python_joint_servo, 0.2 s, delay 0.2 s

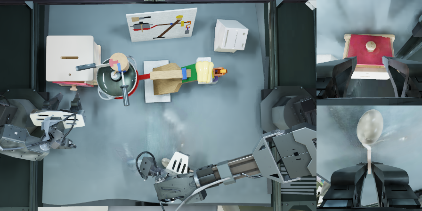R joints 22 34 -9 6 84 42, -183 -95 41, 2 -34 -94, 94 -32 14, 5. L joints -24 -16 57 40 71 44, 66 277 99, 65 -3 -76, 1 100 -3, 46. Camera 0 2 848, 5 -1 -100, -1 -100 1
right.servo_j([0.382, 0.585, -0.158, 0.097, 1.462, 0.736])
right.gripper.move(0.005)
left.servo_j([-0.427, -0.276, 0.999, 0.696, 1.237, 0.773])
left.gripper.move(0.046)

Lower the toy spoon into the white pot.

right.servo_j([0.480, 0.550, -0.208, -0.186, 1.522, 0.802])
right.gripper.move(0.000)
left.servo_j([-0.701, -0.383, 0.949, 0.703, 1.264, 0.541])
